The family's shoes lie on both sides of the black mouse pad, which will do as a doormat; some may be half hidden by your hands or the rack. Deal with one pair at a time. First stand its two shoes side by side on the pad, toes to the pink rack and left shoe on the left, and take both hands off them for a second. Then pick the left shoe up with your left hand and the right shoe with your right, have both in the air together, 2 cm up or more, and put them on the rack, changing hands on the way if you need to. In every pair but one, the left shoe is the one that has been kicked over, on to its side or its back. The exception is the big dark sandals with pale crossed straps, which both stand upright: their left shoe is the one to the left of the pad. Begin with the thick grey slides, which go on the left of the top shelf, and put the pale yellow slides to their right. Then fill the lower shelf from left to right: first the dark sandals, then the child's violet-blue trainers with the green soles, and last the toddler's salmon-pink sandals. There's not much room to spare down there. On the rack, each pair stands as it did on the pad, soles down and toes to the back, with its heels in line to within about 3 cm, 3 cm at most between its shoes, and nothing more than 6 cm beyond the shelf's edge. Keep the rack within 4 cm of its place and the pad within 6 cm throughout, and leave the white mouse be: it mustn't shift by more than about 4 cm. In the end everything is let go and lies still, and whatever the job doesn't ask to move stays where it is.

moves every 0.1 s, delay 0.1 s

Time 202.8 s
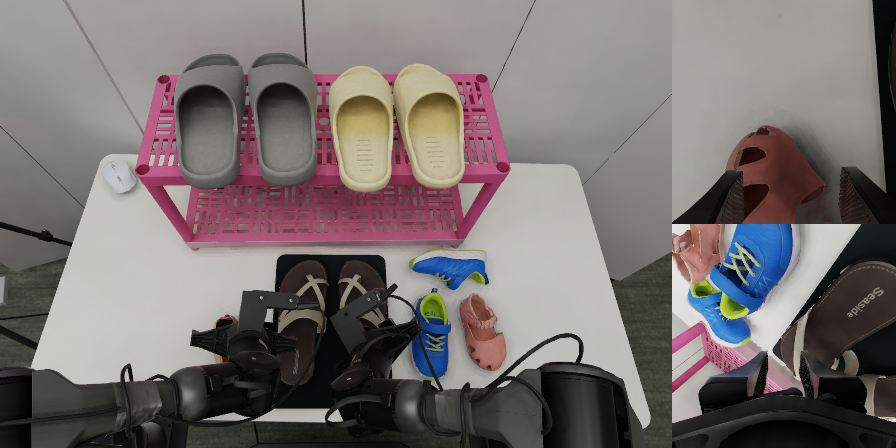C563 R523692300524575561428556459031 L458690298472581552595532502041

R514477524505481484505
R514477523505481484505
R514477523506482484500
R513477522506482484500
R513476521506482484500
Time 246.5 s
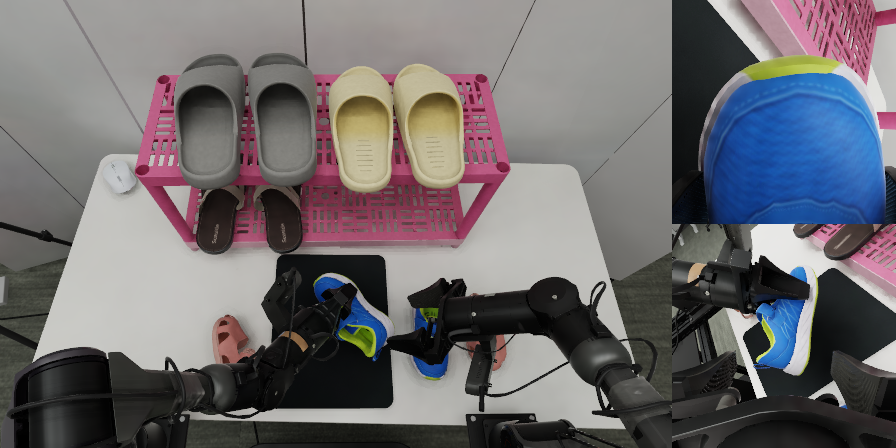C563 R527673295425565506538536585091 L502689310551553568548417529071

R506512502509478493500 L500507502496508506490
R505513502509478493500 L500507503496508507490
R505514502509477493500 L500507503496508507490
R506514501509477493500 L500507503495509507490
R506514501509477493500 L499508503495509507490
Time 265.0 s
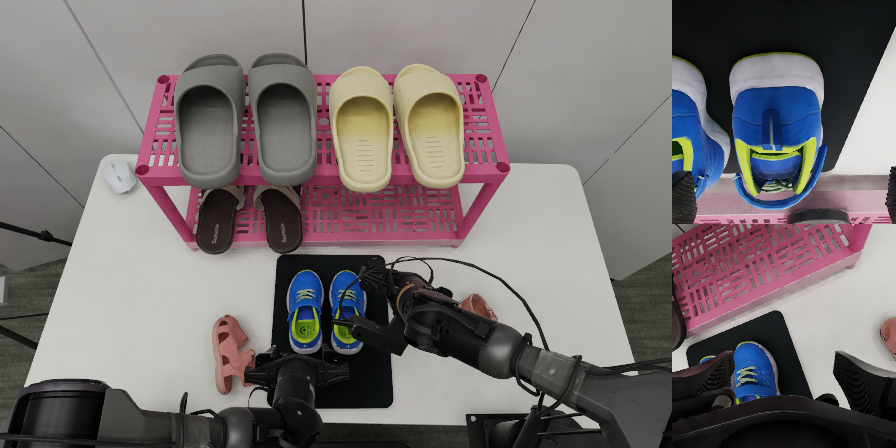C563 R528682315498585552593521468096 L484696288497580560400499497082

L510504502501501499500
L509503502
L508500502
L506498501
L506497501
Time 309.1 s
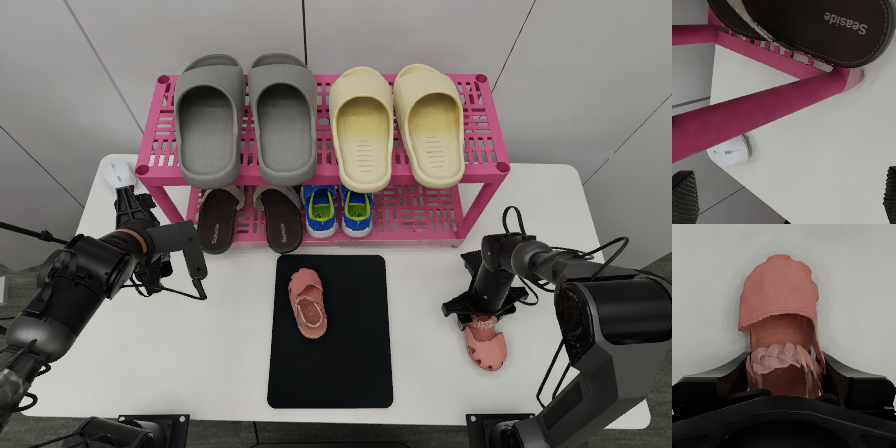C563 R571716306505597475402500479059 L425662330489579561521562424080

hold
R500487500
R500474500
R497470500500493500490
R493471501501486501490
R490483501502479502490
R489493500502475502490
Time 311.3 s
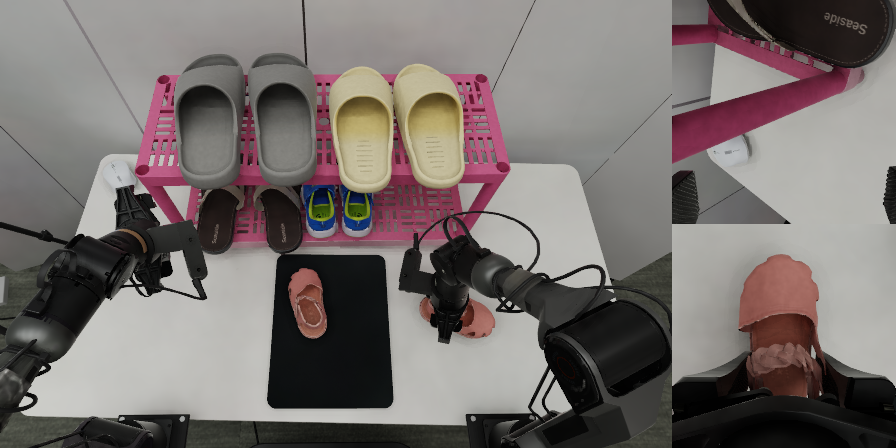C563 R553708309516598493482496402059 L425662330489579561521562424080

R479497513502472501490
R478497512502473501490
R478497511502473501490
R478497511502473500490
R477497510502473500490
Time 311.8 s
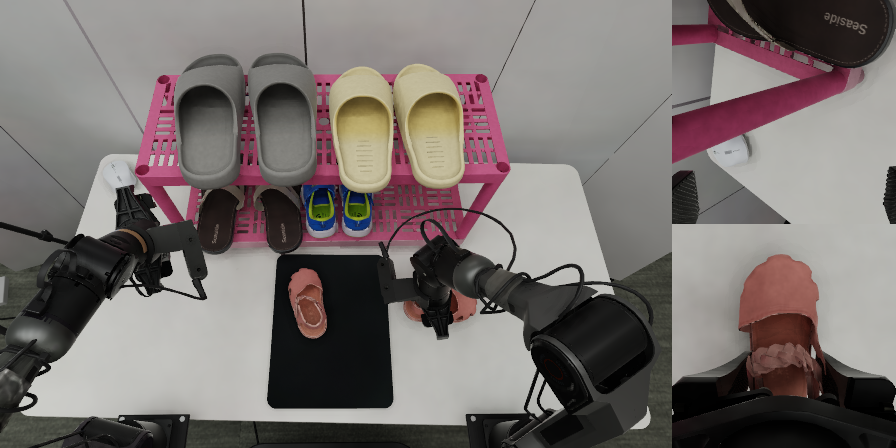C563 R546708312516599499515497401059 L425662330489579561521562424080

R477497509502473500490
R477497508502472500490
R476497508502472500490
R476497507503472501490
R475497506503473501490
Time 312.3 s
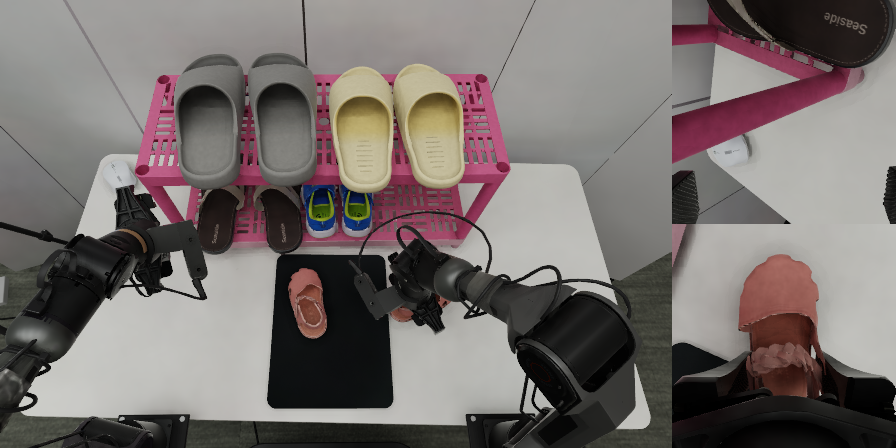C563 R538708314516599505549497413059 L425662330489579561521562424080

R475497506503473501490
R475498505503473500490
R474497504503473500490
R474497503503473500490
R473497503504472500490
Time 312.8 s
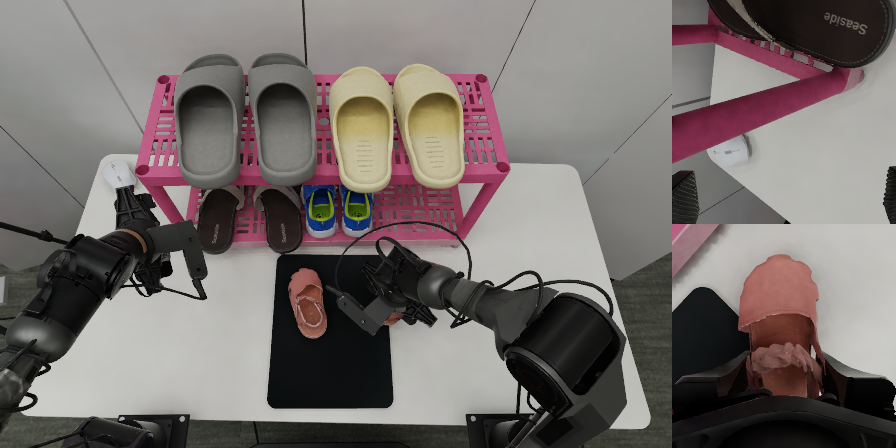C563 R530708314512599512576498435059 L425662330489579561521562424080

R473497503504472500490
R472497502504473500490
R472497501504473500490
R472497500504473500490
R480497502503481501490
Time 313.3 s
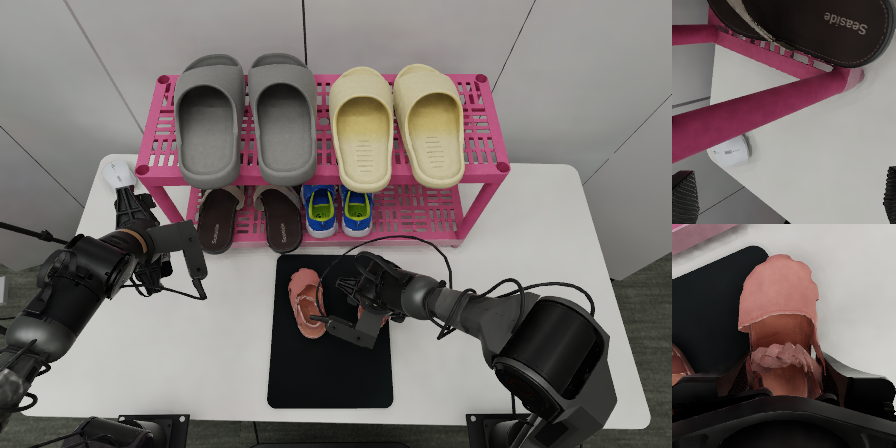C563 R520709313508598518594499467059 L425662330489579561521562424080

R481496502503483501490
R482495501503484501490
R481495500503483500490
R484495501503487500490
R486495502502489501490
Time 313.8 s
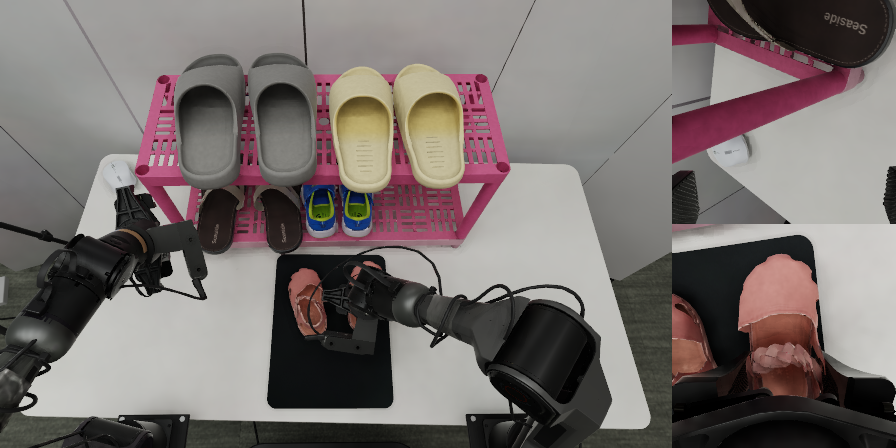C563 R514709312503598521599499490059 L425662330489579561521562424080

R487495502502490501490
R486495502503489501490
R485496500503489501490
R485496501502489501490
R489495502502492501490
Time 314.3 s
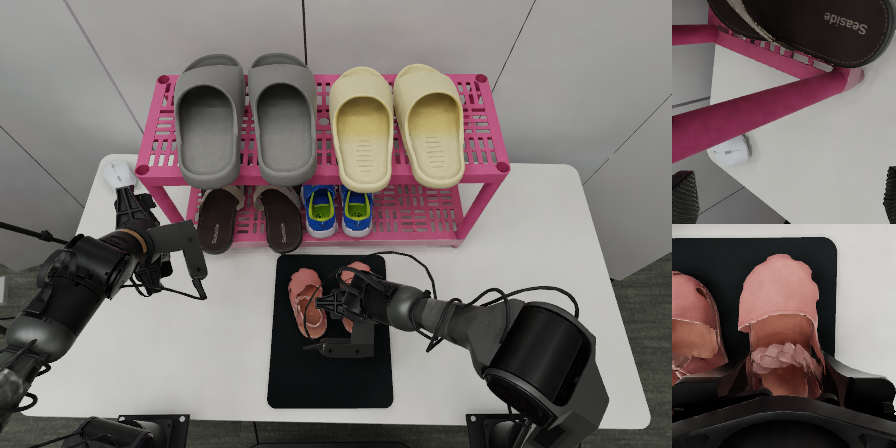C563 R511709312501597523600499502059 L425662330489579561521562424080

R491495503502495501490
R493496503501497501490
R494496503
R494496503
R495496502
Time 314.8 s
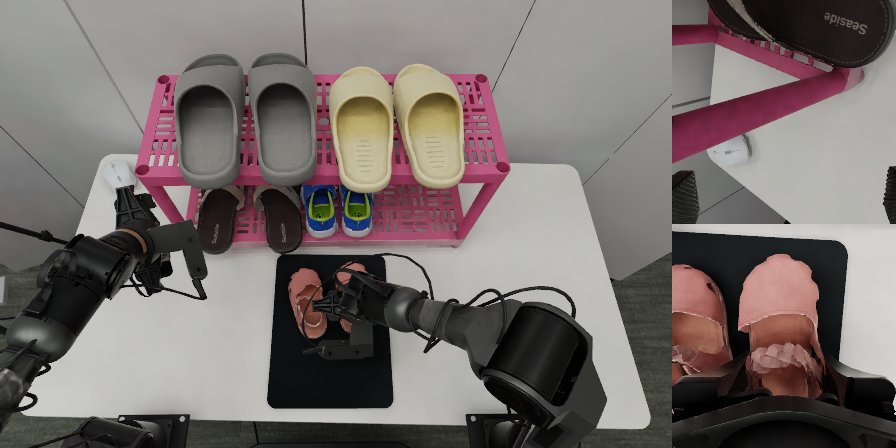C563 R510709312500597523600498505059 L425662330489579561521562424080

R496496502
R497498501
R498498500
hold
hold
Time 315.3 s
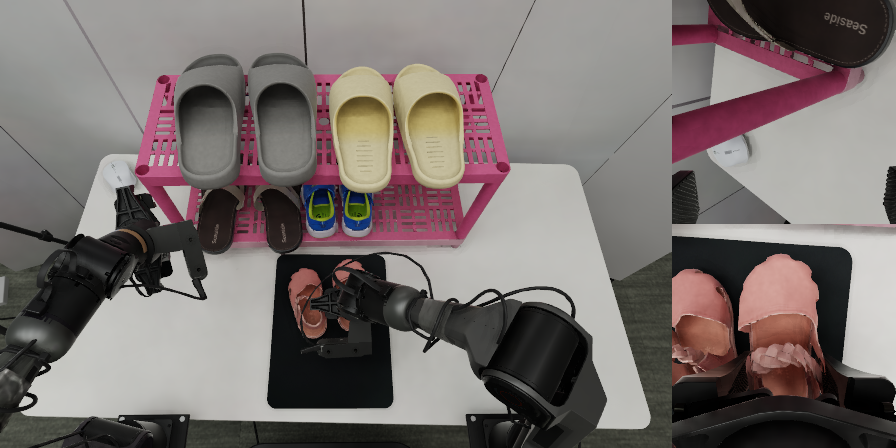C563 R509708313499597524600499507059 L425662330489579561521562424080

hold
R501507500
R501514500
R501517500
R503518500
R503516500
R503514500
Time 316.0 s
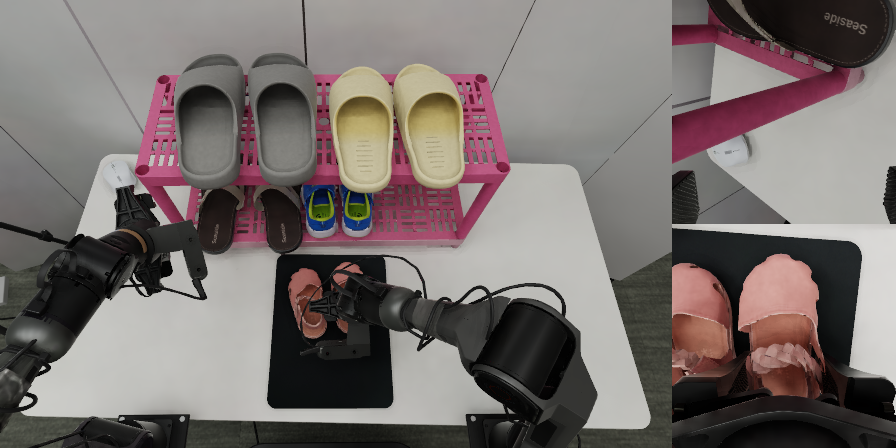C563 R508712313499597524600500507059 L425662330489579561521562424080

R504510500
R504507499
R504505499
R504504499
R504504499
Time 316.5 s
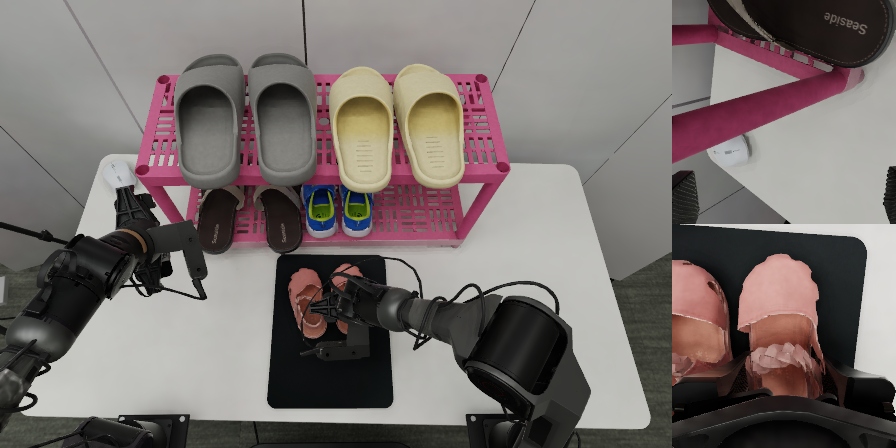C563 R508714313498597524600500507059 L425662330489579561521562424080

R504504499
R503504500500500499520
R502502500500500499520
R501501500500500500516
hold
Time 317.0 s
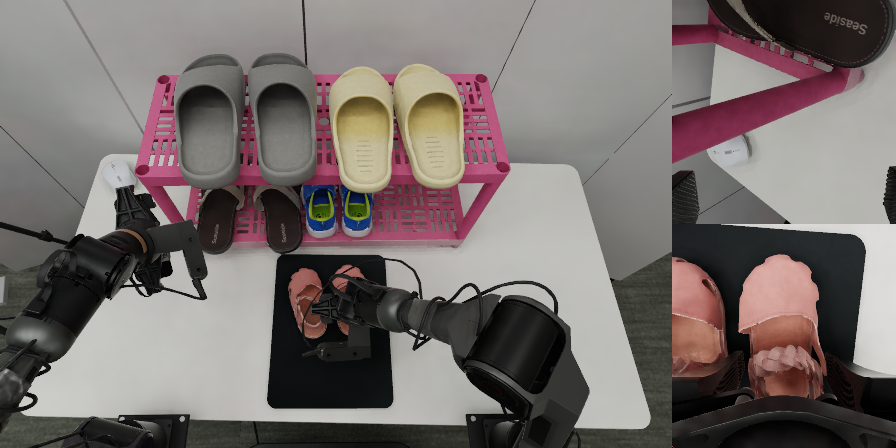C563 R509715313499597524600499507078 L425662330489579561521562424080

hold
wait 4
R501491497
R501481495
R501467491
R501457488501500499500
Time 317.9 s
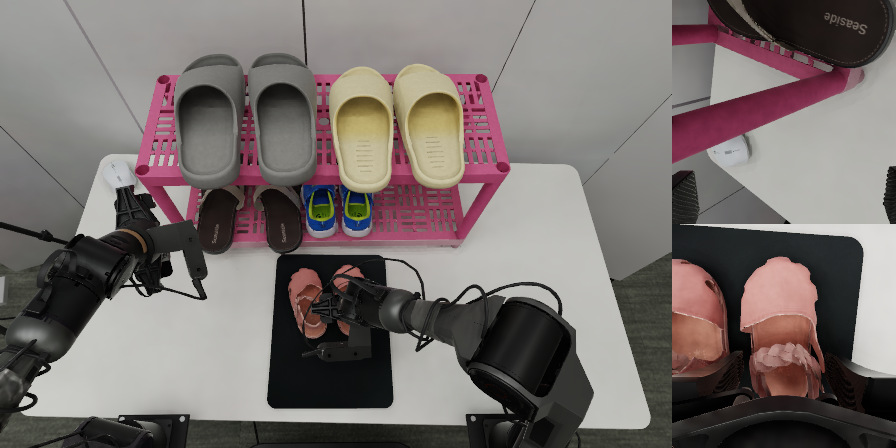C563 R509712312498597525600500507078 L425662330489579561521562424080

R501452481506500500500
R500450476511500501500
R502459475515501502500
R505470478518502501500
R505487489514502500500
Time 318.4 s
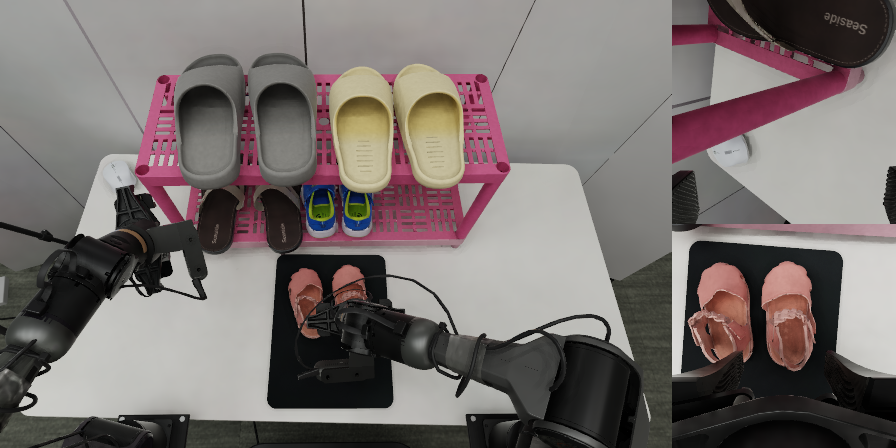C563 R508696303497593536600500509078 L425662330489579561521562424080

R504498499509502500500
R503503505505502500500
R501504505504501501500
R500506504503501501500
R499508504
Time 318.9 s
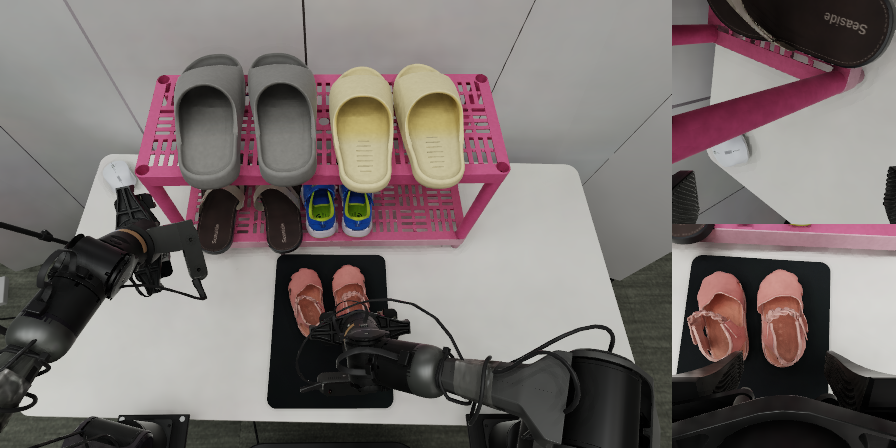C563 R510695302498588547600499506078 L425662330489579561521562424080

R499508504502500500500
R499506503
R499503502
hold
hold
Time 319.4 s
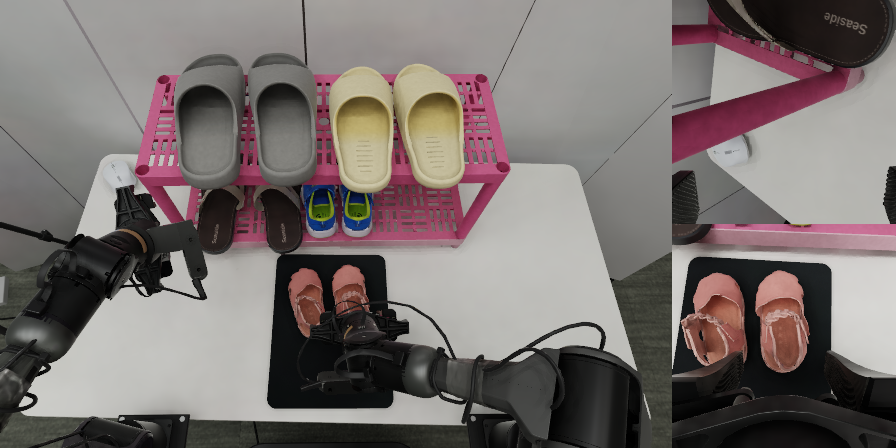C563 R509697303498588548600499506078 L425662330489579561521562424080

hold
R500512508501499500500
R501524515
R500532519
R500533521500499500500
R499528519
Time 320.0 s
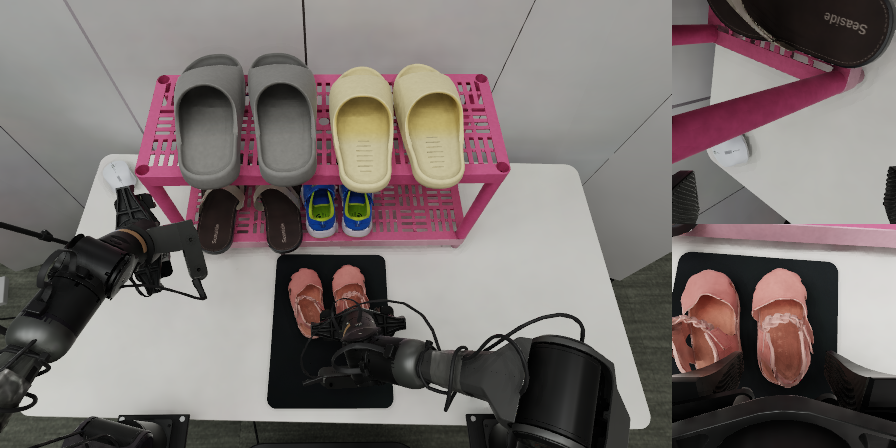C563 R509705307497587549600498508078 L425662330489579561521562424080

R499524516
R499518512
R500514511
R499507508
R499502506
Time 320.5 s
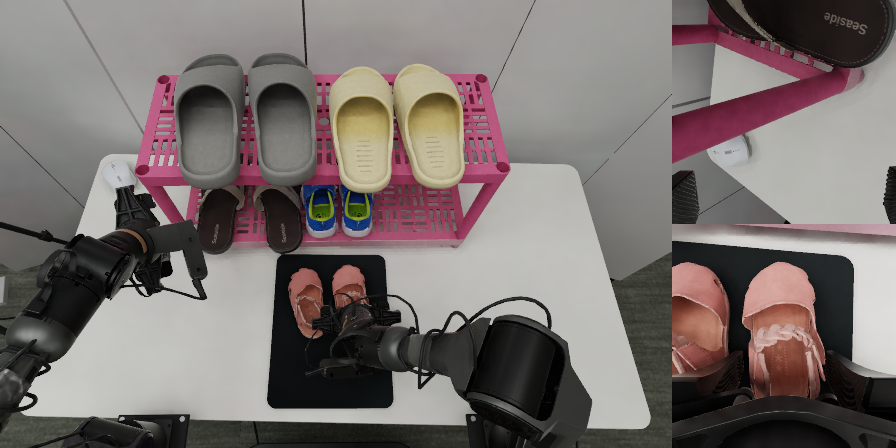C563 R509715312497588548600499509078 L425662330489579561521562424080

R499499504 L507502497498503502500
R499498503 L513505495497506504500
R499498503501501501460 L521510491495510507500
R499498503501501501460 L526513489493514510500
R499499503501501501460 L530519486492516512500
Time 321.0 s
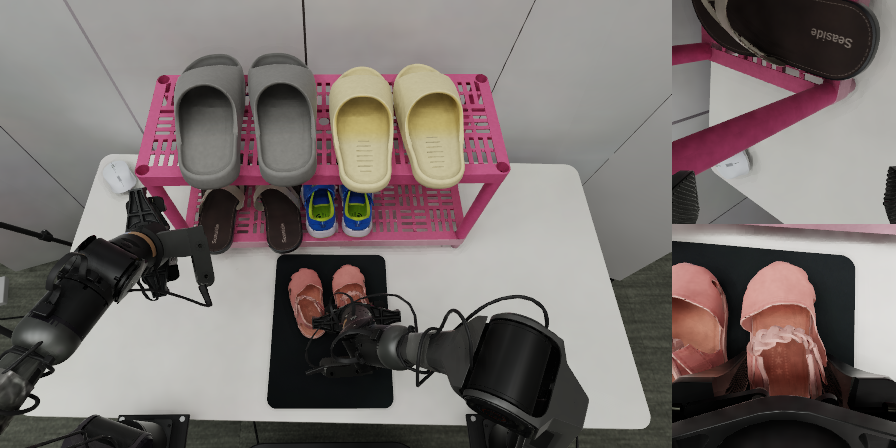C563 R509715312496588548600499509062 L430663328491579560513561422080

R500499502500500500460 L532524485491518514500
R499488502500500500460 L533527487491518515500
R499476501500500500460 L532529489491518516500
R502463503 L529527491492517515505
R506455506 L526524494494515514505
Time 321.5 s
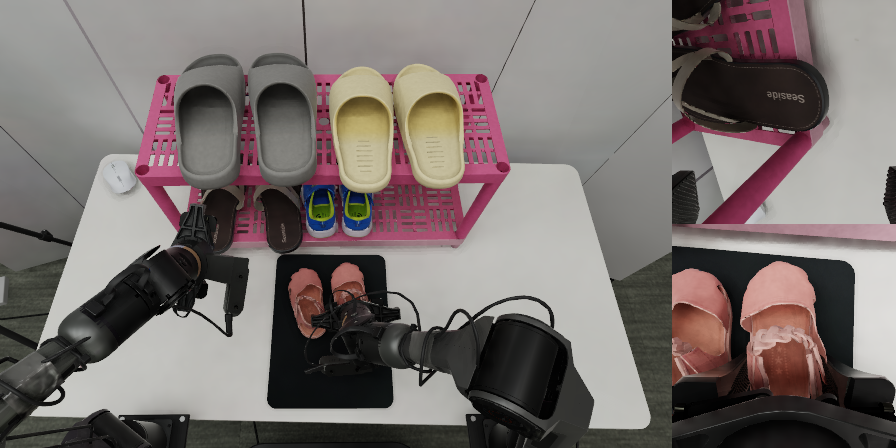C563 R508712313496588548600500510059 L444670324492583555482553417081

R509457506502502499490 L522519496495513513500
R520467511502502498490 L520516497496512512500
R530477516503503498490 L520514497497511511500
R537482521503504498490 L520515496497512512500
R530488514502503497490 L515511497498509509500
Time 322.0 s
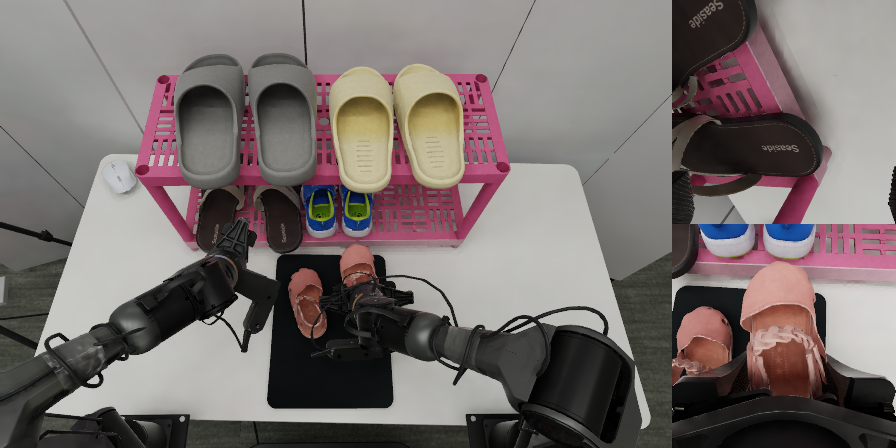C563 R516698319498587550600500505059 L456677322490585552457544421084

R529492516502501498490 L517512495499510510500
R531494521503501498490 L521514492499513512500
R528495520503501499490 L519514493499512512500
R525495523 L520514491499513513506
R524496526503500500490 L521515488500514514506
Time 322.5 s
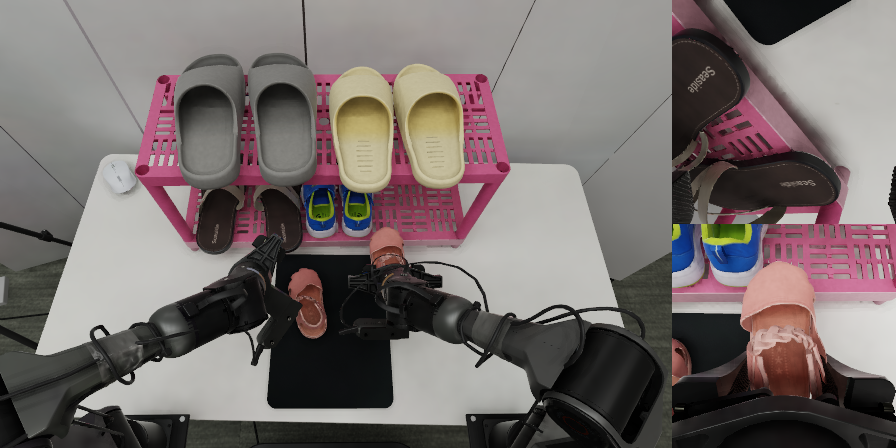C563 R527697326502586552600497500059 L464681320488584553442537428086

R520496523 L518513489500512512500
R519497522503499500490 L520513486501513513500
R519498523503499500490 L523514483502515514500
R520498526 L526516478502518516500
R519498527502499500490 L526516475503518517500
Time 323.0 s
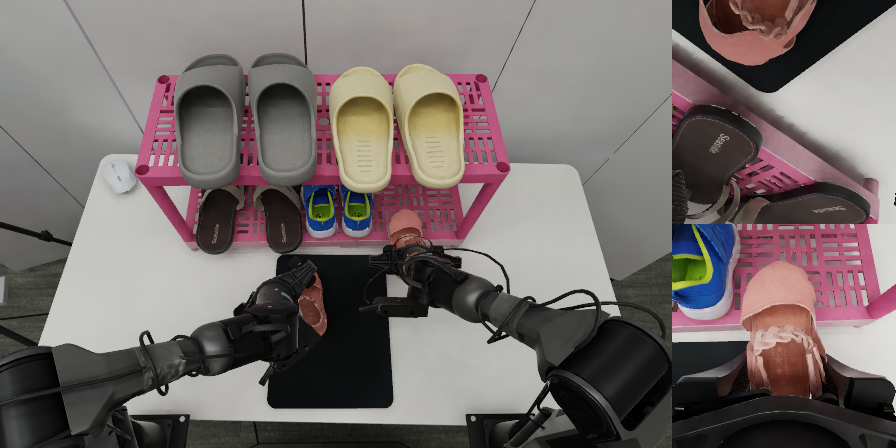C563 R537696336503584554600498498059 L474687313487582556423527442090

R519497528502499501490 L525515473504518517500
R519496529503500501490 L525514472505518517500
R517496525503500502490 L522515474505517516500
R514495521 L518514478505515515500
R510495516 L514512482505513513500
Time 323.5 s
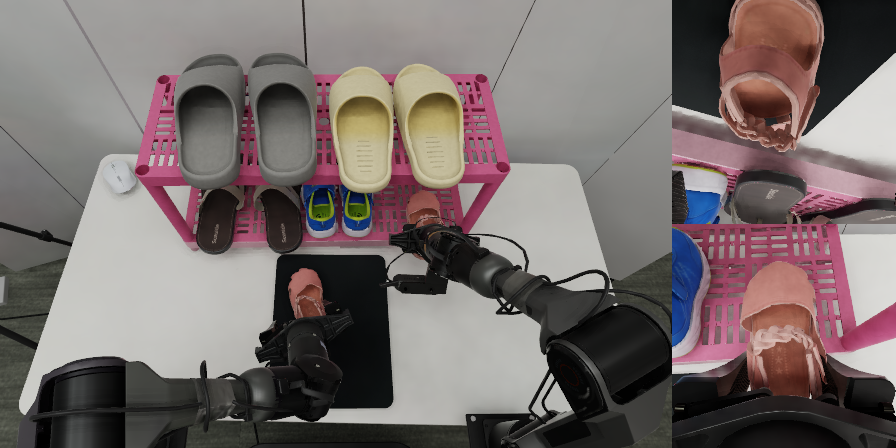C563 R546696347503582556600498497059 L485693301487577563407512466090

R507496513502499501490 L508513492504509510500
R505496510 L503513500503506507500
R504497509 L501513505503504506500
R503496508 L501513505502504505500
R502497507 L501512504502504504500
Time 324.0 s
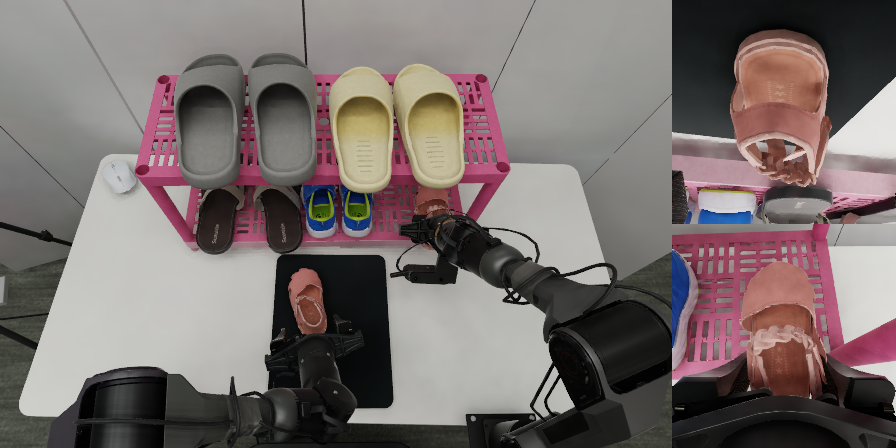C563 R550695351503582558600499497059 L488698299486573567403503476090

R501497506501500501490 L501511504502504503500
R501497506 L500511504501503503500
R501497506 L498512504501503504500
R501497505 L497511502501502504500
R499497503 L496508502501502504500
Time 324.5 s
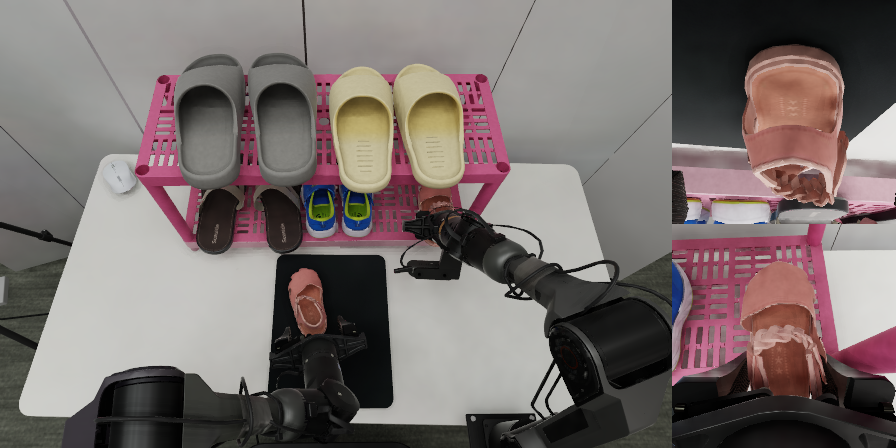C563 R552695353503582558600499497059 L490701300487572568402502479090

R498497502 L496506501501501503500
R497497502 L496505501501501503500
R497497502 L496505501500501503500
R497497502 L496504501500501503500
R497498502 L496503500
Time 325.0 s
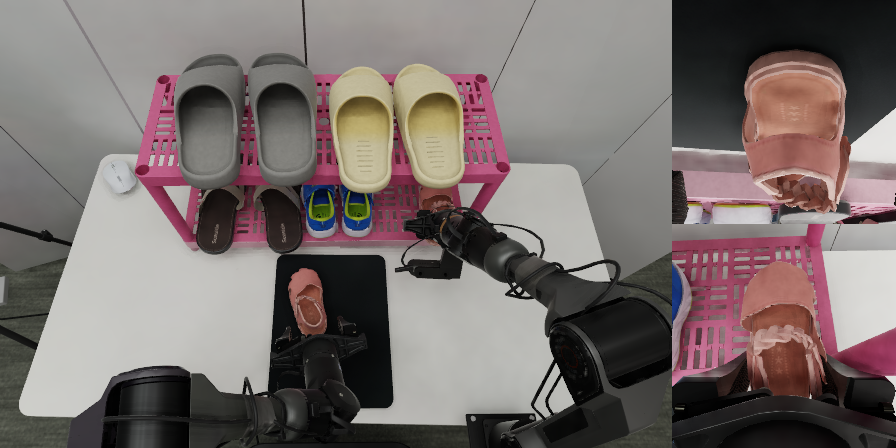C563 R552695353503582558600499496059 L490702300487572568402502480090

R498498501 L496502500
L497502500
hold
hold
hold
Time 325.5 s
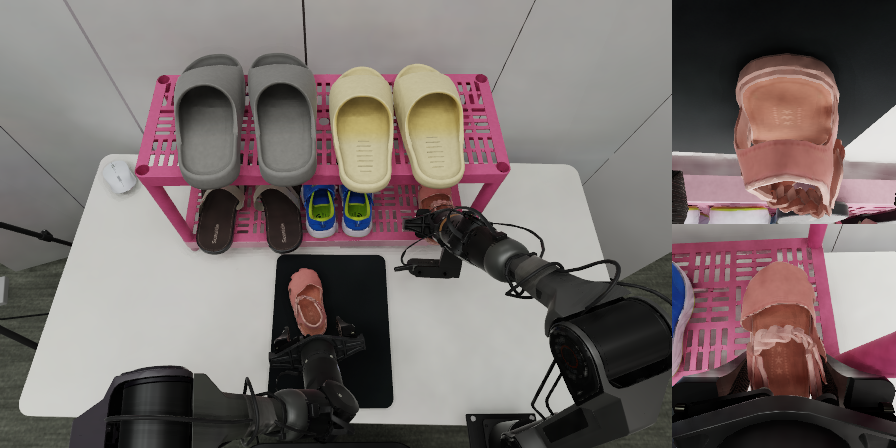C563 R552694354502581558600500497059 L489703300486571569402500480090

hold
L498508509
L497516517
L496521521
L496522521
L498519518
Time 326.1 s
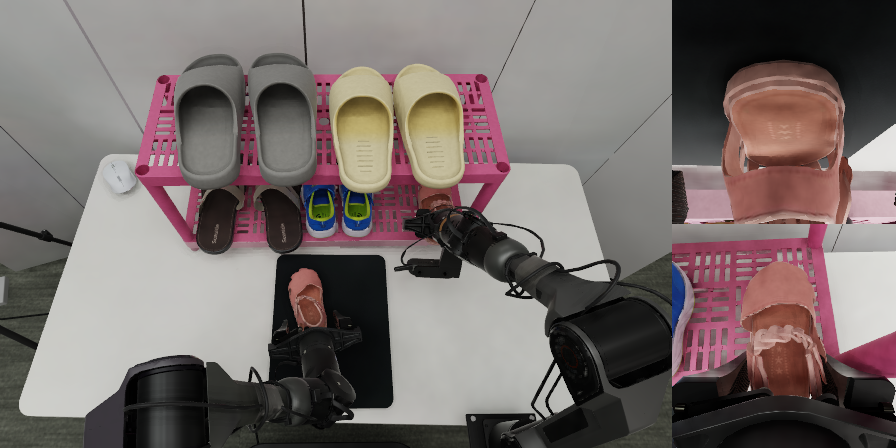C563 R552694354502581558600500497059 L488708305486571568402499480090

L498516515
L499512512
L499509510
L500506506
L501503503
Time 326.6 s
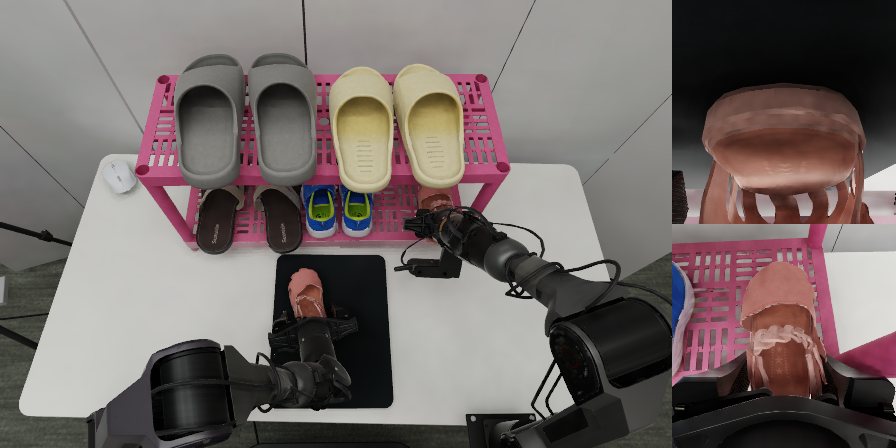C563 R552694354502581558600500497059 L487714311486572568402499481090

hold
hold
L501500500501500499460
L501499500501500499460
L501500500500500500460
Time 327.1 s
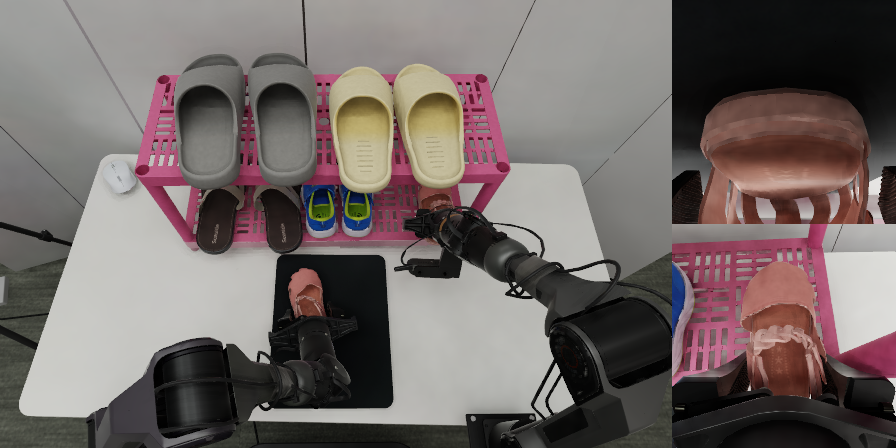C563 R552694354502581558600500497059 L487714311486571569402500481068

L500500500500500500460
L500490500500500500460
L500481500500500500460
L504470501501501500460
L506462503
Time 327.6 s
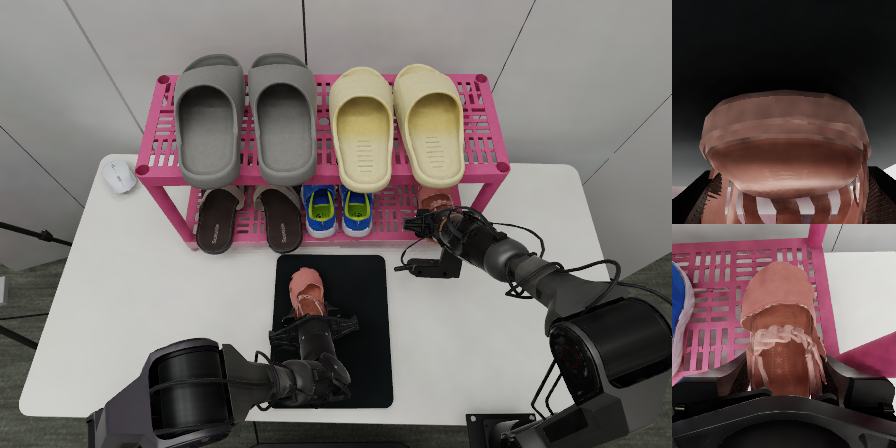C563 R552694354502581558600500497059 L487712311487572568402500482058

L507465504502500499490
L507471504502501499490
R500503500501501500490 L505481503
R501507500501502500490 L503487502
R502512499 L502490502
